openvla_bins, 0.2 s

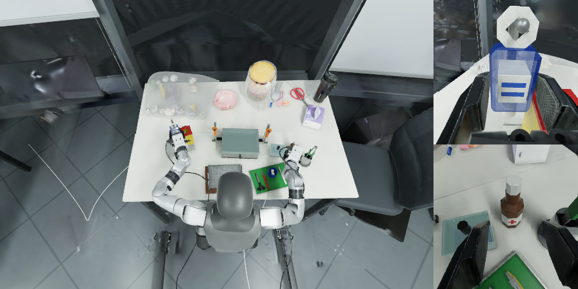R 389 38 1168, 36 -49 79, 91 36 -20, 51. L -207 -69 1141, -36 -82 44, 93 -32 16, 40. Camera 1160, -1 -48 -88

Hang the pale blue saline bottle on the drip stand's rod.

128 128 128 128 128 128 153 128 128 128 128 128 128 93
